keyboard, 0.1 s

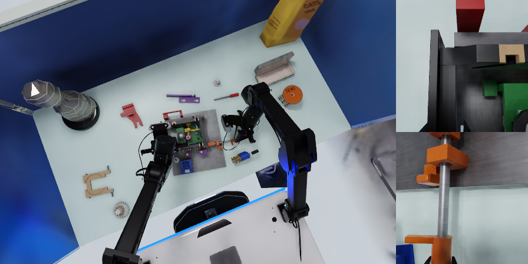R 156 943 115, -35 73 -59, -13 59 80, 14. L -126 908 111, -7 83 56, 99 -2 16, 22. Camera 968, 0 99 15, 100 0 0

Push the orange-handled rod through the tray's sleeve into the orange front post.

R> x14 L> x1
